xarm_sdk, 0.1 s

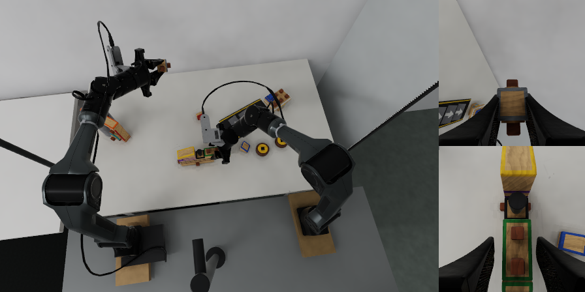R 264 1 84, -3 50 -87, 100 5 -1, 50. L 490 147 286, 69 -58 -43, 47 -9 88, 31. Camera -46 -5 908, 37 -2 -93, -9 -100 -2
right.set_servo_cartesian([264.2, 1.0, 84.2, -179.3, -29.8, 92.3])
right.set_gripper_position(455)
left.set_servo_cartesian([490.5, 146.9, 286.3, 116.2, 12.3, 56.1])
left.set_gripper_position(279)

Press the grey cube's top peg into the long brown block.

right.set_servo_cartesian([265.6, 3.0, 72.6, -180.5, -29.7, 93.0])
right.set_gripper_position(461)
left.set_servo_cartesian([490.5, 146.9, 286.4, 116.1, 12.3, 56.1])
left.set_gripper_position(0)
